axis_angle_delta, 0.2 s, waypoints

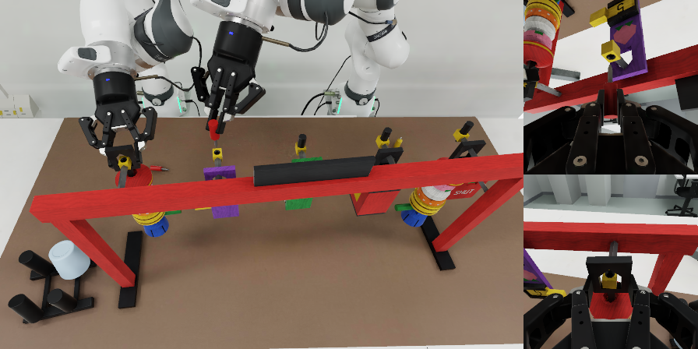R 665 -277 397, 88 18 -44, 19 -98 -3, 47. L 649 -101 471, 64 -30 -71, 43 90 0, 16. Camera 1047 -42 876, -58 3 -81, 3 100 2

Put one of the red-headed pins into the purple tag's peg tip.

right position: 1.0 0.1 -0.1; rotation: -0.89 0.19 -0.40 0.1; gripper: 0.7
left position: 0.1 -0.1 -0.7; rotation: -0.01 -0.70 0.71 0.1; gripper: 0.0
